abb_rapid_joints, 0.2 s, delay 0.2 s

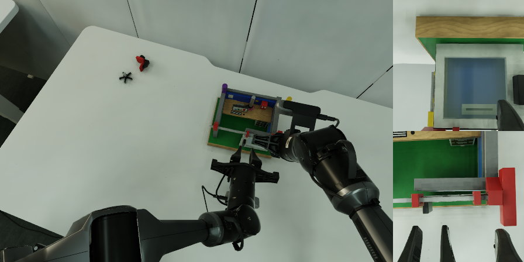R joints 24 112 -84 -12 47 28, 426 -133 155, 35 4 -94, 8 -100 -1, 22. L joints -59 139 -91 84 53 54, 410 -58 88, 86 6 -51, -9 100 -3, 25. Camera 164 -1 733, 38 13 -92, 31 -95 0
T_ROB_R: MoveAbsJ [24.2,111.8,-84.5,-12.1,47.4,28.2], vmax, fine, tool0;
T_ROB_R: g_MoveTo 21.6;
T_ROB_L: MoveAbsJ [-59.5,139.0,-90.7,83.6,52.6,53.6], vmax, fine, tool0;
T_ROB_L: g_MoveTo 24.8;

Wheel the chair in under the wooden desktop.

T_ROB_R: MoveAbsJ [22.7,99.4,-76.6,-9.9,46.6,22.9], vmax, fine, tool0;
T_ROB_R: g_MoveTo 22.0;
T_ROB_L: MoveAbsJ [-61.7,130.7,-81.0,79.2,52.6,44.9], vmax, fine, tool0;
T_ROB_L: g_MoveTo 25.9;
